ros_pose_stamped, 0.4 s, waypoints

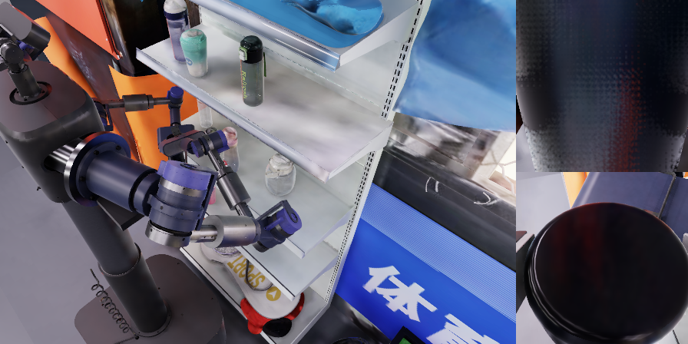R 339 110 583, 20 82 -54, 97 -24 -1, 58. L 339 116 461, -57 -81 -14, -82 58 1, 59. Camera -194 -886 1601, 47 47 -75, 71 -71 0
right_pose: {position: {x: 0.3387, y: 0.1103, z: 0.5832}, orientation: {x: -0.693, y: -0.539, z: -0.374, w: 0.297}}
right_gripper: {position: 0.0583}
left_pose: {position: {x: 0.3387, y: 0.1159, z: 0.4613}, orientation: {x: 0.349, y: -0.670, z: 0.298, w: 0.584}}
left_gripper: {position: 0.0591}

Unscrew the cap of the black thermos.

right_pose: {position: {x: 0.3419, y: 0.1105, z: 0.6397}, orientation: {x: -0.692, y: -0.540, z: -0.378, w: 0.295}}
right_gripper: {position: 0.0187}
left_pose: {position: {x: 0.3400, y: 0.1142, z: 0.4938}, orientation: {x: 0.351, y: -0.665, z: 0.314, w: 0.579}}
left_gripper: {position: 0.0182}
